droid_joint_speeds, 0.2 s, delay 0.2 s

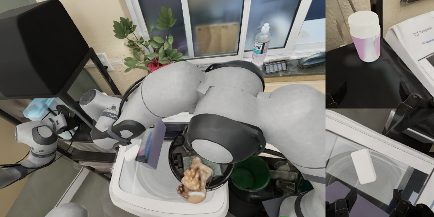R joints 50 44 5 -80 -11 128 -35, 459 256 298, 11 0 -99, 99 7 11, 67. L joints -95 -65 116 -116 15 159 76, 656 479 296, 53 -54 -65, -73 -68 -2, 88. Camera -18 -19 998, 65 8 -76, -16 -96 -23

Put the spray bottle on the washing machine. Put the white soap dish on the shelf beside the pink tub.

[-0.06, -0.34, -0.12, -0.38, 0.13, 0.09, 0.46, 0.25, 0.40, -0.20, -0.04, -0.21, 0.22, -0.21, 0.23, 0.21]
